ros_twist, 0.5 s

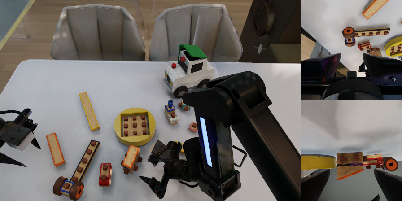R 293 -1 46, 42 75 -52, -86 51 5, 80. L 300 305 176, -22 -45 -87, 89 -46 2, 50. Camera 5 27 702, 64 -7 -76, -11 -99 0

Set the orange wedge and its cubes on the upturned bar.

right_twist: {linear: {x: 0.011, y: 0.025, z: -0.015}, angular: {x: -0.02, y: -0.03, z: 0.02}}
right_gripper: {position: 0.081}
left_twist: {linear: {x: 0.001, y: 0.001, z: -0.001}, angular: {x: 0.00, y: 0.01, z: 0.00}}
left_gripper: {position: 0.051}
